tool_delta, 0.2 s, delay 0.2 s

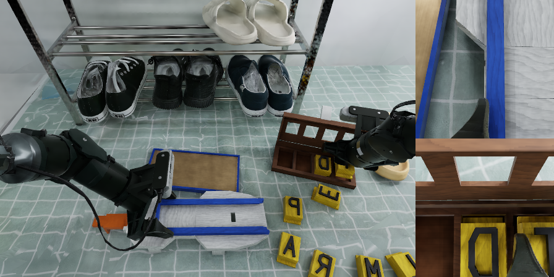R 329 473 384, 17 86 47, 96 -3 -29, 35. L -80 468 243, 55 83 0, 1 0 -100, 74. Camera 527, 0 72 69, 100 0 0

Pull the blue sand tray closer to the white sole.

R499500503501501501465 L498499501500499500477
